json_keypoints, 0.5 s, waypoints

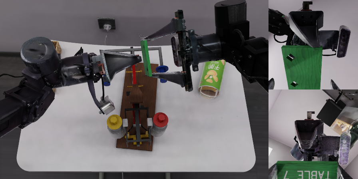R 325 -32 335, -9 98 -15, -82 -16 -55, 73. L 314 3 348, 22 -97 -2, 54 14 -83, 67. Camera 2 0 866, 42 0 -91, 0 -100 0
{"right": {"points": [335.9, -150.2, 352.9, 363.3, -24.8, 360.7, 287.0, -39.3, 309.7]}, "left": {"points": [286.8, 119.9, 349.7, 337.4, 9.1, 311.4, 290.2, -3.1, 383.7]}}

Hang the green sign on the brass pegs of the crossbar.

{"right": {"points": [342.4, -184.1, 341.2, 356.4, -62.6, 330.6, 309.7, -70.2, 309.2]}, "left": {"points": [280.9, 145.5, 349.4, 329.9, 34.1, 310.2, 282.3, 22.3, 383.6]}}
